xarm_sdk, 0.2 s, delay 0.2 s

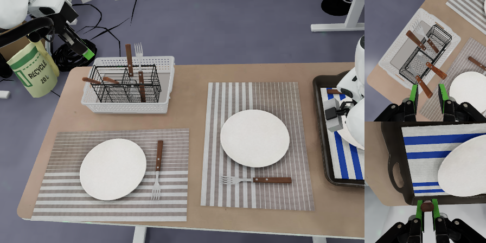R 446 -374 145, 0 -34 -94, 100 0 0, 16. L 635 385 284, 18 -25 -95, -79 -62 1, 40. Camera -3 -2 867, 56 14 -82, 8 -99 -12
right.set_servo_cartesian([445.6, -374.0, 144.7, -179.8, 19.9, 89.9])
right.set_gripper_position(154)
left.set_servo_cartesian([634.6, 385.3, 284.5, 179.4, -18.1, -51.8])
left.set_gripper_position(382)

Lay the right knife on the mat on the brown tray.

right.set_servo_cartesian([449.4, -363.7, 111.2, -180.0, 19.9, 88.7])
right.set_gripper_position(0)
left.set_servo_cartesian([634.6, 385.1, 284.7, 179.5, -18.1, -51.8])
left.set_gripper_position(384)
